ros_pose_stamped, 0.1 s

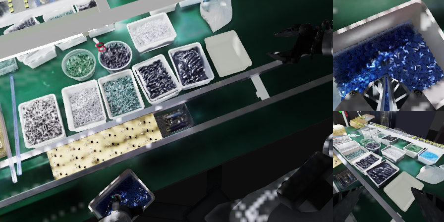R 361 -392 314, 76 33 -57, 40 -91 1, 78. L 287 320 43, 29 -12 -95, -37 -93 0, 2. Camera 167 222 1058, 29 -23 -93, -63 -78 0
right_pose: {position: {x: 0.3606, y: -0.3916, z: 0.3143}, orientation: {x: -0.865, y: -0.186, z: -0.456, w: 0.090}}
right_gripper: {position: 0.0784}
left_pose: {position: {x: 0.2867, y: 0.3202, z: 0.0425}, orientation: {x: 0.970, y: -0.184, z: 0.156, w: 0.030}}
left_gripper: {position: 0.0023}

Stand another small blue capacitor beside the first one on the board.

left_pose: {position: {x: 0.2862, y: 0.3212, z: 0.0482}, orientation: {x: 0.970, y: -0.183, z: 0.156, w: 0.030}}
left_gripper: {position: 0.0000}
